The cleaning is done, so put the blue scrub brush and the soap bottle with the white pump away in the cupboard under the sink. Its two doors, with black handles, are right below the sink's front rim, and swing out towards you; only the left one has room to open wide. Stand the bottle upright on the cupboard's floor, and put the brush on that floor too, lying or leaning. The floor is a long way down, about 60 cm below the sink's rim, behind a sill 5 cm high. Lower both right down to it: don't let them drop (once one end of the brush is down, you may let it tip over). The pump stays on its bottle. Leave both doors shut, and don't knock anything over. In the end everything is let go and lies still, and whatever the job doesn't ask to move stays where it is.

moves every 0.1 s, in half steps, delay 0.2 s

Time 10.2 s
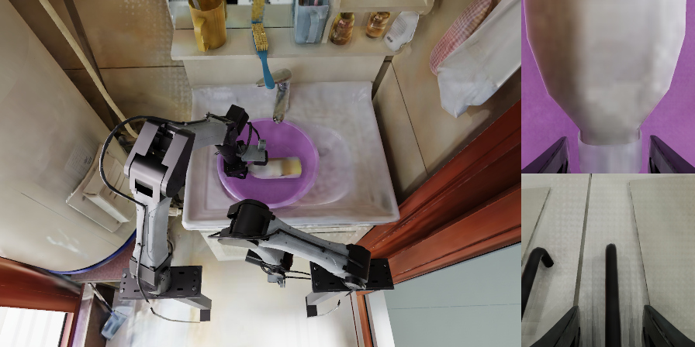C563 R514784315503588547400501503040 L484727364523597500506498400050

hold
R500500500500500498460 L500498500500500500460
R500500500500500498460 L500498500500498500460
R500500500500500500485 L500498502500498500470
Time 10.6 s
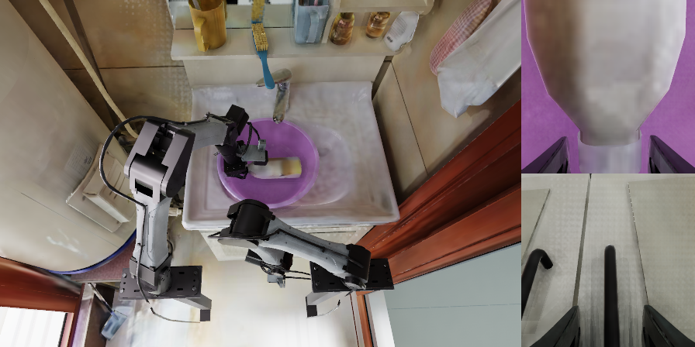C563 R514785315502588547400501503015 L484727364523597500506498400031

R500500500500500500492 L500498502500500500470
R502500500500500498492 L500498502500500500470
R502500500500500500492
R501500488500504500492 L500494502504500504490
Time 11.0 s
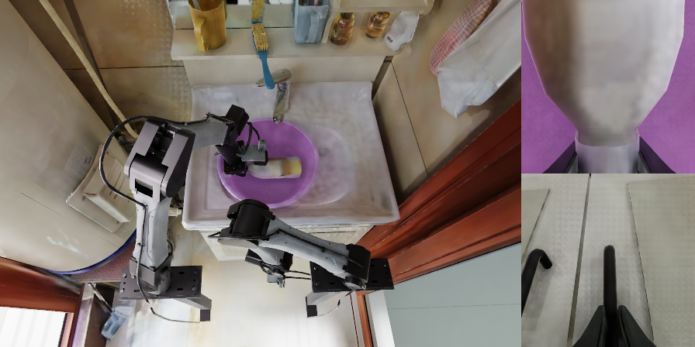C563 R514785315503588547400501503009 L484727364523597500506498400031

R502500478500508498492 L500488502507500507490
R497500462500516500492 L502480502511500511490
R494500449500520500492 L502472504515502515490
R489500437500524502492 L502462506520502522490
R484500426500526502492 L502454506522504526490
R477500418498530502492 L501446508526504528490
